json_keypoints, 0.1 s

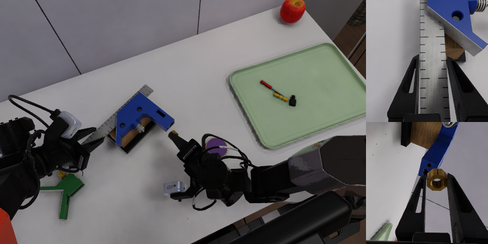R 308 16 95, 91 27 -30, 20 32 92, 22. L 395 188 85, 36 -74 -57, -90 -43 -1, 30. Camera 91 90 687, 38 -17 -91, -40 -92 0
{"right": {"points": [198.3, -17.2, 130.6, 303.9, 8.8, 75.6, 312.4, 22.5, 114.5]}, "left": {"points": [351.2, 276.7, 154.3, 372.1, 177.7, 85.1, 417.2, 199.3, 85.8]}}

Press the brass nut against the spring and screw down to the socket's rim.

{"right": {"points": [202.5, -0.7, 115.2, 311.7, 33.5, 76.6, 314.5, 42.5, 101.5]}, "left": {"points": [351.5, 276.8, 154.2, 379.3, 181.1, 85.3, 410.2, 195.9, 85.7]}}
